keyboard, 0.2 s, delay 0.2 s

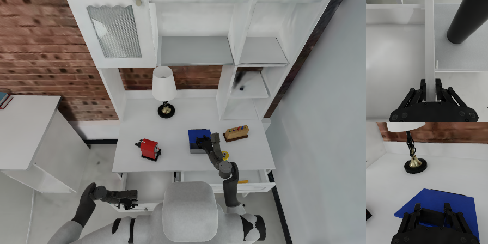R 115 1029 596, -38 29 88, 92 10 37, 40. L -260 1225 278, 59 81 2, 2 0 -100, 15. Camera 1195, 1 82 57, 100 -1 0

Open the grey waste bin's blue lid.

R> x5 L> s6 x3
